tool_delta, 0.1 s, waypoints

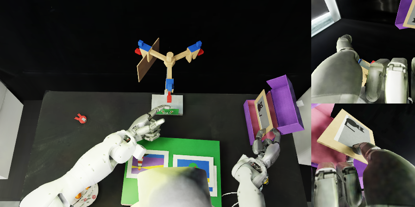R 453 1092 427, -1 11 99, -99 -13 1, 2, tips -40 -92 191, -38 -99 191, -22 -77 99, -1 -79 92, 17 -86 81. L 37 986 427, 92 -39 0, 26 62 74, 95, tips -60 47 197, -64 158 196, -20 76 100, 0 78 94, 19 84 83. Camera 1232, 0 90 45, 100 1 0

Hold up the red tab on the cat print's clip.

R501500500500500500498t500500500i500500500 L500500500500500500500
